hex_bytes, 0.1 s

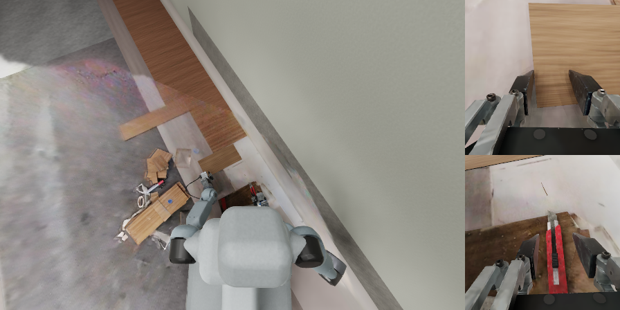R 166 1396 221, -22 70 68, 95 -1 31, 41. L -200 1468 383, -19 70 69, 92 -12 38, 41. Camera 1481, 0 94 34, 100 0 0

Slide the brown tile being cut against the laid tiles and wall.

8008008008008008009887FD86C8158008008009AC
